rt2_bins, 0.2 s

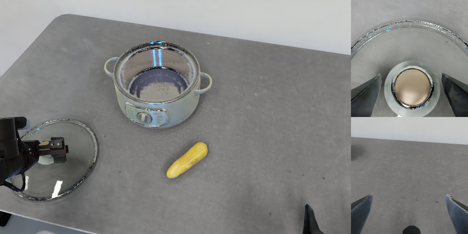R 237 -270 118, 95 17 -25, 17 -99 -2, 87. L 257 387 54, 59 20 -78, 33 -95 0, 73. Camera 65 1 604, 54 13 -83, 23 -97 0

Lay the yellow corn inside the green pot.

0 128 128 128 128 128 128 0 128 128 128 127 128 128 39
